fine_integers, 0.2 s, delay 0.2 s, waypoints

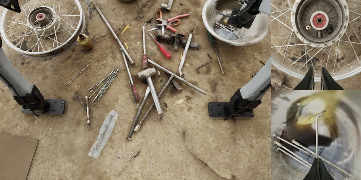R 434 -496 62, 33 -15 -93, -42 -91 0, 1. L 390 525 204, 12 3 -99, -40 -91 -8, 13. Camera -141 -11 767, 29 2 -96, 2 -100 -1
43360,-49557,6153,29426,-6478,5473,134,38989,52472,20358,-30141,6432,-1741,1323

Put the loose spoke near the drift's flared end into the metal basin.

43308,-49508,6069,29388,-6487,5519,2956,38998,52511,20384,-30134,6445,-1772,1418
